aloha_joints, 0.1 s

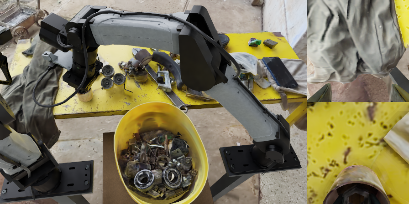R joints 62 144 132 -63 0 1, 254 206 46, 11 23 -97, 88 -47 -1, 19. L joints 34 74 63 -71 12 53, 214 382 152, 24 -9 -97, -34 -94 0, 47. Camera -174 80 567, 56 -13 -82, -13 -99 6
[0.595, 1.294, 1.106, -1.236, 0.209, 0.929, 0.48, 1.088, 2.518, 2.301, -1.098, -0.007, 0.009, 0.19]

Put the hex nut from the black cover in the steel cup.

[0.595, 1.294, 1.106, -1.236, 0.209, 0.929, 0.49, 1.091, 2.503, 2.296, -1.096, -0.004, 0.006, 0.00]
